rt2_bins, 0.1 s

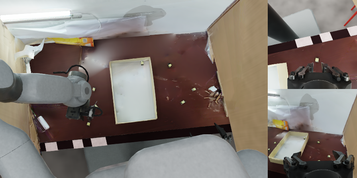R 125 -219 222, 85 13 -51, 14 -99 -2, 89. L 264 169 56, -26 5 -97, 34 94 -5, 24. Camera 123 16 1340, 16 -4 -99, -23 -97 0

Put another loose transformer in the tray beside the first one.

0 128 128 128 128 128 128 0 127 128 125 127 129 124 186
